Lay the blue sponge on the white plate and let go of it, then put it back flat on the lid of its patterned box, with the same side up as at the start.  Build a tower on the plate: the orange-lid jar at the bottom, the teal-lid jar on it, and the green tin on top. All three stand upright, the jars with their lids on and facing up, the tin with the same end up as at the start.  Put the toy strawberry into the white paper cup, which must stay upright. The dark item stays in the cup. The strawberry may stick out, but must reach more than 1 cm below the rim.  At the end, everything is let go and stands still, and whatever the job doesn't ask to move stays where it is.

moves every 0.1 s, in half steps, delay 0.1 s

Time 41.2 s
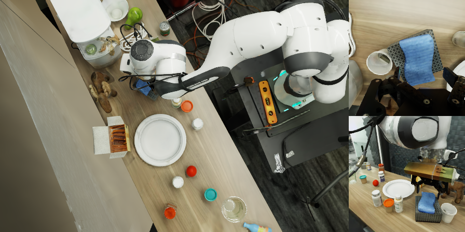C582 R474810328498600499554500416082e584694329

R586452463502536494500
R588462467502536496500
R591468471504540496500
R579474478504534496500
R583474473504534498495
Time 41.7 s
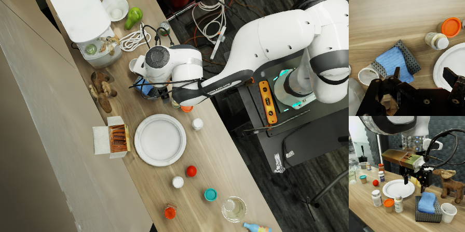C582 R487802318499600498531498405082e596687327

R586474469504538498495
R575478476504532498495
R579486472506534500500
R582494467506538500500
R569498472506532500500
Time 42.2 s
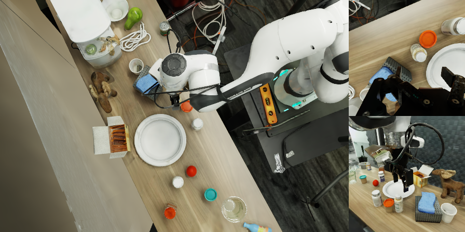C582 R500800312500600498508498400077e607683327

R559514477504532502500
R547524483504530502500
R539532488504528502500
R532532490504522502500
R520518495504514502500
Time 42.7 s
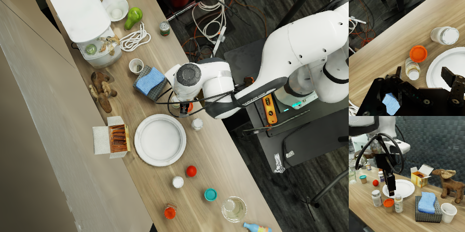C582 R510804307501600498487498401077e613682327

R510514497504508502500
R504510500504504502500
R500512500
R500514500504502502500
R498516498
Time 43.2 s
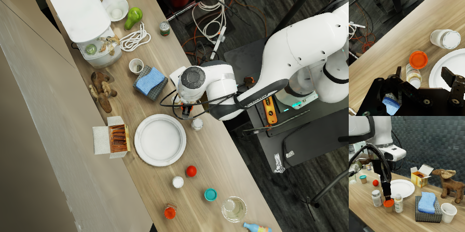C582 R513808306500600498480498402077e613682327

R498518498504502502500
R496520498
R496516498
R494510498
R492504498
